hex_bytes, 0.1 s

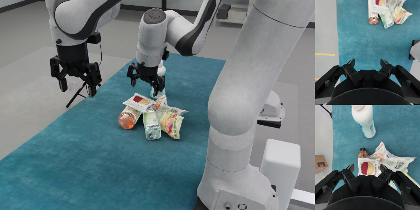R -50 562 1047, -13 94 31, 89 25 -38, 85. L -228 426 780, -1 100 3, 94 2 -34, 85. Camera 689, 0 52 86, 100 0 0

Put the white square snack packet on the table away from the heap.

79481C8008267458270007F67F9801800800800000
